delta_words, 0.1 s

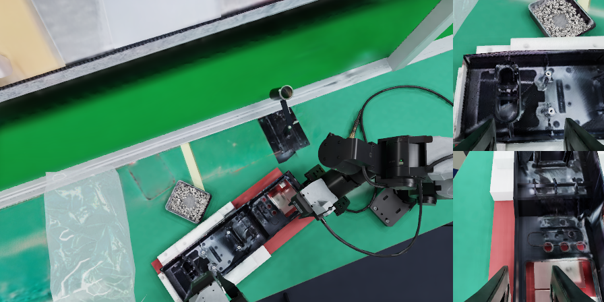R 158 685 47, -58 69 -43, -59 1 81, 31. L -34 659 -106, -39 73 56, 81 -2 58, 50. Camera 760, 0 97 25, 100 0 0

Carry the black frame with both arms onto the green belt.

R right 2 down 4 near 3 tipright 1 close 1 L left 15 down 7 near 5 ccw 1 tipleft 2 open 1
